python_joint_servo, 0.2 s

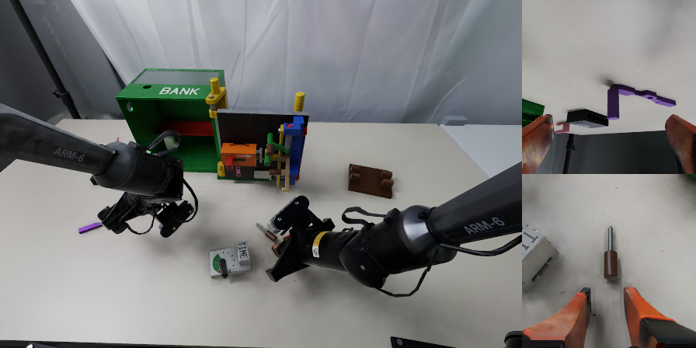R joints 46 102 -25 7 -21 -1, 238 -60 26, 48 43 -77, 66 -75 0, 31. L joints -27 110 -49 57 53 45, 323 271 61, 37 60 -70, -85 52 0, 99. Camera -14 -12 481, 72 0 -70, 0 -100 0
right.servo_j([0.811, 1.776, -0.434, 0.121, -0.359, -0.025])
right.gripper.move(0.031)
left.servo_j([-0.467, 1.920, -0.854, 0.990, 0.930, 0.791])
left.gripper.move(0.099)

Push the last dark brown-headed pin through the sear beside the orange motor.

right.servo_j([0.797, 1.815, -0.448, 0.095, -0.406, -0.009])
right.gripper.move(0.030)
left.servo_j([-0.471, 1.921, -0.857, 1.001, 0.961, 0.796])
left.gripper.move(0.100)
